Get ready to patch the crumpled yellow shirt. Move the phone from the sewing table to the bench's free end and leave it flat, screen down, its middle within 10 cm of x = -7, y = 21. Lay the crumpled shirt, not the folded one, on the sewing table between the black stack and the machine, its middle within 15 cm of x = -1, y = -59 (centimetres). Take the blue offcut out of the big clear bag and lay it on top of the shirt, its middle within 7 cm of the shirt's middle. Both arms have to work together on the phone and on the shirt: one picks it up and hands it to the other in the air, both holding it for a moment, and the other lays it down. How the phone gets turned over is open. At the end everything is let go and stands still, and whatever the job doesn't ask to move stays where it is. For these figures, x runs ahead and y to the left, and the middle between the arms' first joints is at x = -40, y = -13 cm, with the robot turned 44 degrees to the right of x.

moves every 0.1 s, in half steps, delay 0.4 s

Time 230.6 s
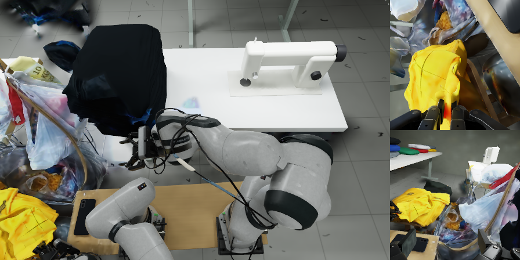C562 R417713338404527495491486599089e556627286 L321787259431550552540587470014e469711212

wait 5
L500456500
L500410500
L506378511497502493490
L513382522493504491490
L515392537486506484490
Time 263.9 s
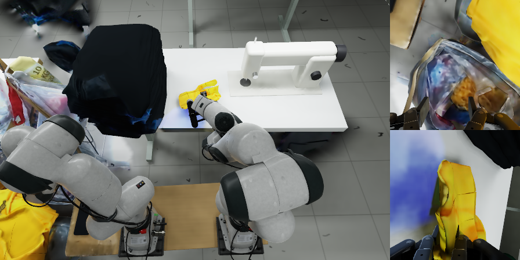C562 R504728413479566572481425564023e539627281 L314783329480598505412484456061e400636307

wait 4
R498500500500500500526 L484514522503484496500
R498500500500500500526 L467530541507468495500
R498500500500500500526 L474526538505480495500
R505476483500500500520 L477522533505482497500
R510454461500500500510 L475516529507472495500
R513456455 L475520533505476495500
R523464457498502500500 L474528536505478497500
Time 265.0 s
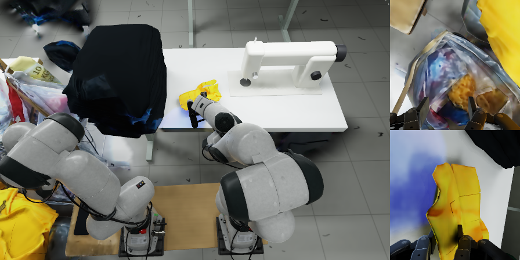C562 R504729413480567572481426564037e540627280 L310787334482598505417487445061e397639311

R536470463496504499500 L474522534507474497500
R538466465 L475518533507478497500
R544474466494504499500 L470522534505480497500
R558486477492508501500e573536449 L469522532505480497500
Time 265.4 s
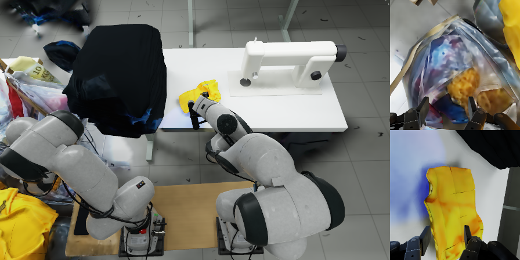C562 R506722406480567572481426564052e548629268 L305792340484599505428492432061e392644317

R568480480490508500500e575544449 L466524537505480495500
R541482482494504499500 L476516525503486496500
R541486482494504499500 L479508519502492498500
R551488482492508499500 L479506515502494500500
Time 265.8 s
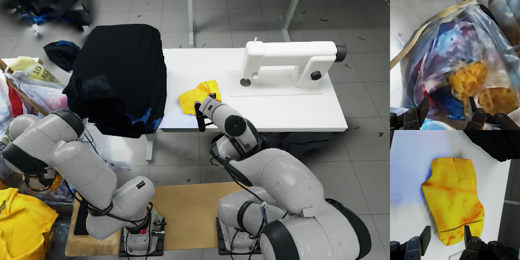C562 R515717400483569570483428567052e560634255 L300796347484599507440496420061e388649322

R572482477492510499500 L473512520500494498500e495530532
R545484483494506499500 L479512515e501526533
R541490484494504501500e528532474 L479508517
R551488484492506501500e528534476 L475504516
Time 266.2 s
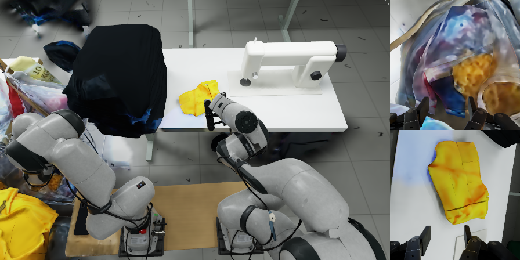C562 R526714396487573567487432572052e570641246 L295799352486599508447499415061e385655326

R570476477492508499500 L468510513
R543484482494504499500 L478508511
R541490486494506499500 L480506513e499522520
R551488484492506501500 L475506516e500526524
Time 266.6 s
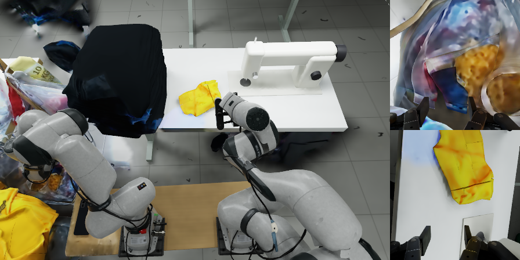C562 R537711393491576564491435576052e574648239 L290802355486599508449499414061e384660331

R572478477492508499500 L466508521
R543484482494504501500 L477508515
R539490484494506499500 L490500500
R549486483492506499500e505512493 L500496498
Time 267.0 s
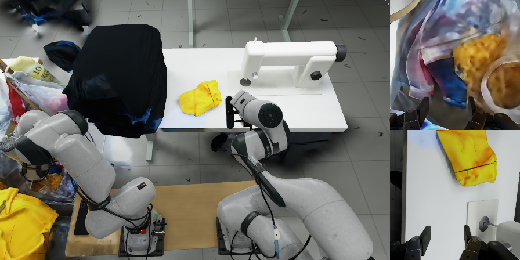C562 R548708389495579561495439579052e577654234 L286803358486599508449500414061e382664333

R568478480492508499500e504516488 L502496500
R545484485494504501500 L502496500e510502514
R530492488496504501500 Le512504514
R530492490496504499500
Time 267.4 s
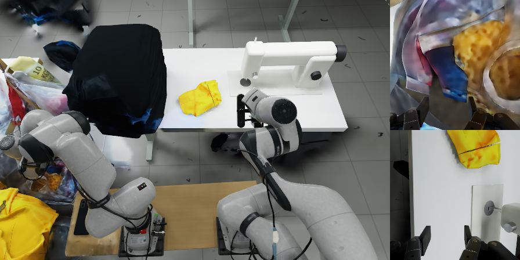C562 R557706386498582557498443582052e576657230 L282805360486599508449500414061e381668335

R534490489496504499500
R526492490496502499500 L494500497
R517494493
R515494494498500502500
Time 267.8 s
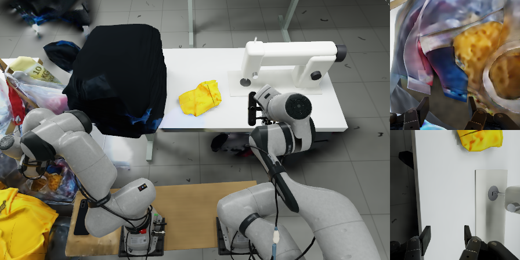C562 R569703383501585553502447585052e576660228 L282804360486599508449500414061e382668337

R515496494498502502500
R511496494 Le508506511
R513496496498500500500 Le510506514
R513496496
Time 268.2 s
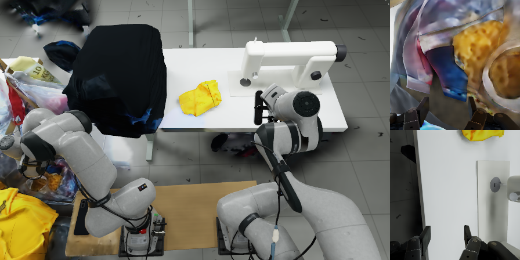C562 R574701381503586551504449586052e575660228 L282805360486599508449499414061e382669337

R509496497
L499500496
hold
hold
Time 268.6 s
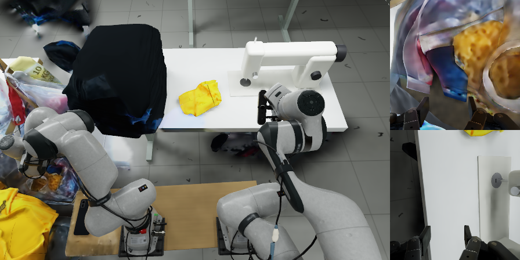C562 R577700380504587550505450586052e575660227 L282805360486599508449499414061e383669338

hold
hold
hold
L494512497502500502500
